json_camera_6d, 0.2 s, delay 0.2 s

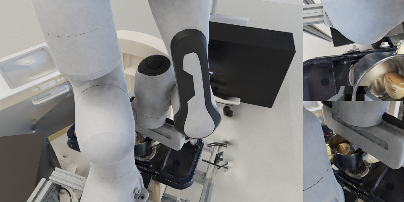R -6 113 785, -5 68 73, -87 -38 30, 3. Camera 732, 0 -72 -70
{"arm": {"position": [-0.006, 0.113, 0.785], "rotation": [-0.484, 0.627, -0.611, -0.874, -0.382, 0.300], "gripper": 0.003}}

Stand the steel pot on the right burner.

{"arm": {"position": [-0.006, 0.119, 0.802], "rotation": [-0.492, 0.617, -0.614, -0.869, -0.389, 0.305], "gripper": 0.000}}
